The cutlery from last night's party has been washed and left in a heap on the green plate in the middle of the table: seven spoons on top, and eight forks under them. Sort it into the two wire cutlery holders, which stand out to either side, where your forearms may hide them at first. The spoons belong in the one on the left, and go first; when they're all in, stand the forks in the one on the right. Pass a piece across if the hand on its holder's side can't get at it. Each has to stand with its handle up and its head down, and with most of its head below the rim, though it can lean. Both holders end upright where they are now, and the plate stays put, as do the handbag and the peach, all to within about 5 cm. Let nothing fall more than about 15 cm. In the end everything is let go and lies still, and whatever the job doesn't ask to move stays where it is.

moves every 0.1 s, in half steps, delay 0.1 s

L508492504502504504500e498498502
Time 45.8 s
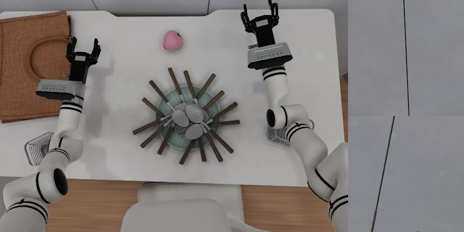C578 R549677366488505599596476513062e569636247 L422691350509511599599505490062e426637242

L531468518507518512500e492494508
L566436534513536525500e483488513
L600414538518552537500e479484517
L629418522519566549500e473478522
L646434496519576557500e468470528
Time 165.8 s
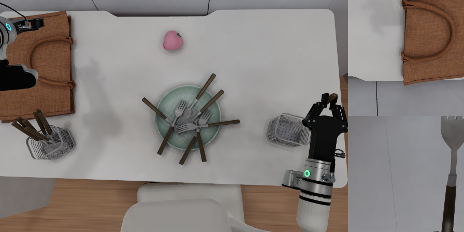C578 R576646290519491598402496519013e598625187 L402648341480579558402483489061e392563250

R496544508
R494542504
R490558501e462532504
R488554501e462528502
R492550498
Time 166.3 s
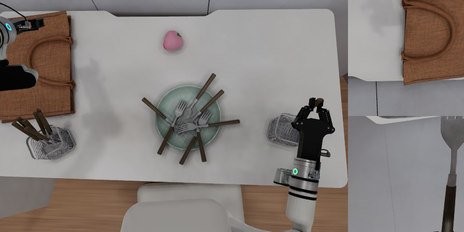C578 R575660291519491598402496519014e592632190 L402648341480579558402483489061e392563250

R494552498
R494550500
R492544502
R492538502
R494532502
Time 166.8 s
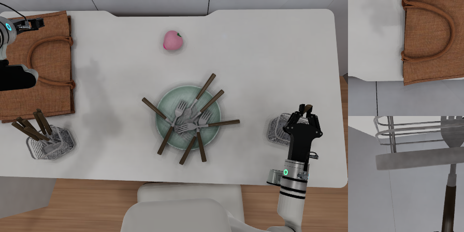C578 R574672290519491598402496519014e586637193 L402648341480579558402483489061e392563250

R496516502502500500514
R498504502502500500513
R498500502500500500509
hold
hold
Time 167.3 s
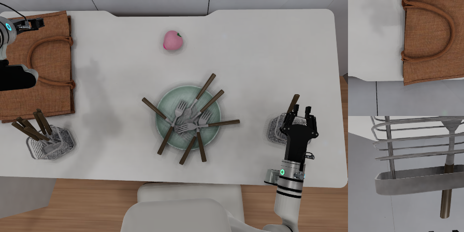C578 R574675291519491598402496519026e583639195 L402648341480579558402483489061e392563250

hold
hold
R500474500
R500448500
R502432498
R502428498e526468461
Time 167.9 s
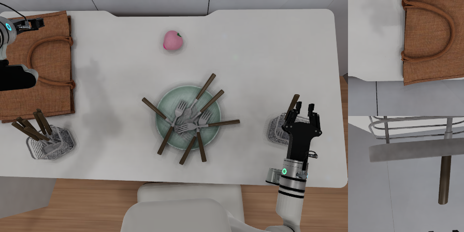C578 R573668291520491598402497519026e586636192 L402648341480579558402483489061e392563250

R502456498e514480473
R504486496
hold
hold
hold
R493498516495500512513
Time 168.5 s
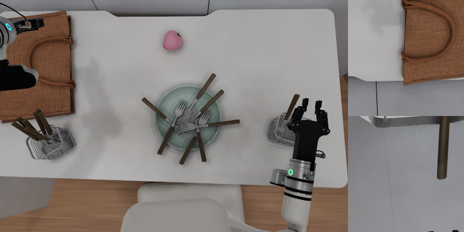C578 R574660291519491598402496519026e590633188 L402648341480579558402483489061e392563250

R486496533491498521513
R477490545488496529508
R475492549484498533500
R469494546484498533500
R465498544486498533500
